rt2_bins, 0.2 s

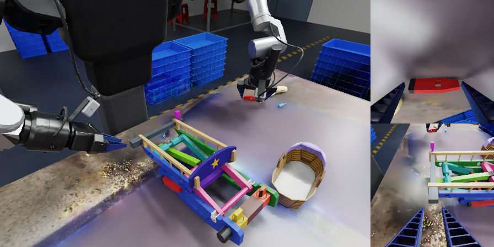R 224 -151 112, 6 86 -51, 99 2 14, 34. L 231 502 19, -16 20 -97, -78 -63 0, 103. Camera 720 -321 550, -61 51 -60, 64 77 0

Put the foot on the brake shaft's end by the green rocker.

0 128 128 128 128 128 128 169 128 128 128 129 128 128 103
